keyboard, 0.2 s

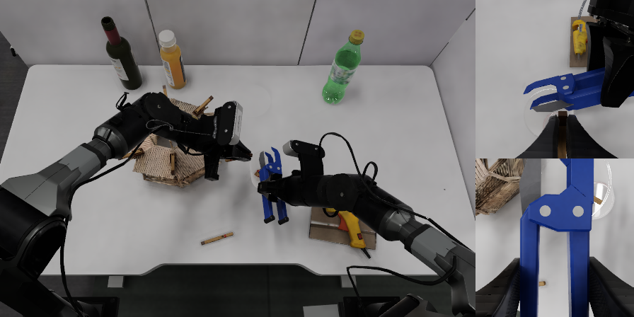R 79 720 261, -50 81 32, 86 51 6, 47. L 15 661 314, 72 69 -1, -13 12 -98, 6. Camera 859, 0 91 42, 100 0 0

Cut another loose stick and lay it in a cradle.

R> x1 L> d3 r7 w22 k3 q4 l5 x6
